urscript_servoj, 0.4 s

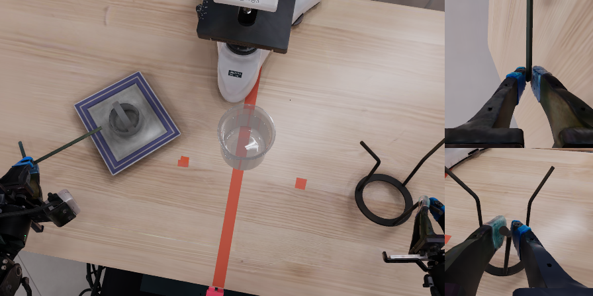R joints -32 38 10 85 33 19 11, 264 -286 150, 90 19 -38, 19 -98 -3, 6. L joints 27 -35 5 70 38 23 -4, 234 342 76, 90 16 -41, -37 -22 -90, 5. Camera 130 -3 815, 24 4 -97, 17 -99 0
servoj([-0.5604, 0.6637, 0.1663, 1.4850, 0.5754, 0.3364, 0.1924]) # right
rq_move(239) # right
servoj([0.4663, -0.6160, 0.0910, 1.2169, 0.6621, 0.4031, -0.0682]) # left
rq_move(241) # left

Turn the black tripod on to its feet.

servoj([-0.5718, 0.7826, 0.2650, 1.8463, 0.8489, 0.0580, -0.4188]) # right
rq_move(255) # right
rq_move(255) # left
